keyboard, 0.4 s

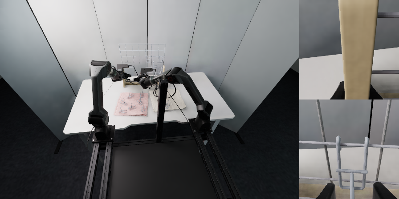R -51 672 965, -7 39 92, 100 0 8, 29. L -229 670 994, 2 49 87, 100 -1 -1, 11. Camera 780, 0 70 72, 100 0 0

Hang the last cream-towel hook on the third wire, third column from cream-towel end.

R> d8 r6 s55 k3 q3 j2 L> x11
